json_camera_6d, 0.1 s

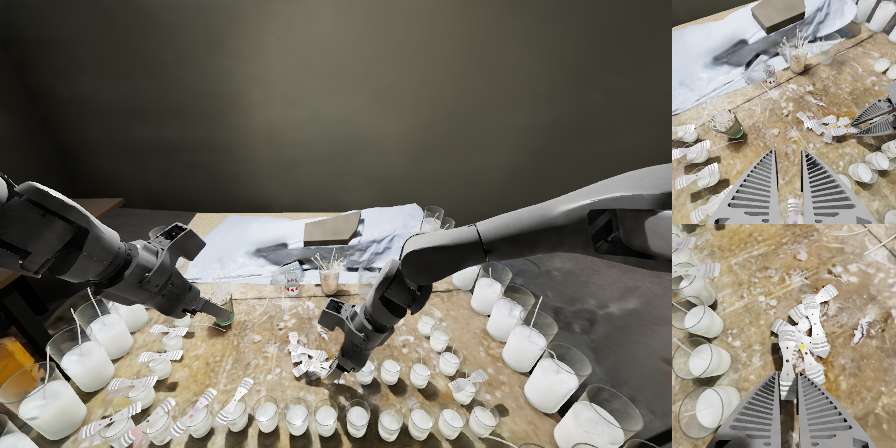R -10 357 653, -36 75 55, 38 -42 82, 21. L -244 180 564, 24 53 81, 87 25 -42, 32. Base. Camera 678, 1 -87 -50
{"right": {"position": [-0.010, 0.357, 0.653], "rotation": [-0.850, -0.510, 0.133, 0.380, -0.419, 0.825], "gripper": 0.021}, "left": {"position": [-0.244, 0.180, 0.564], "rotation": [0.428, -0.809, 0.403, 0.872, 0.254, -0.418], "gripper": 0.032}, "base": [0.000, 0.000, 0.000]}

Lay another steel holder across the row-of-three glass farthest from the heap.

{"right": {"position": [-0.010, 0.346, 0.648], "rotation": [-0.850, -0.510, 0.132, 0.380, -0.419, 0.825], "gripper": 0.021}, "left": {"position": [-0.244, 0.180, 0.564], "rotation": [0.428, -0.809, 0.403, 0.872, 0.254, -0.418], "gripper": 0.033}, "base": [0.000, 0.000, 0.000]}
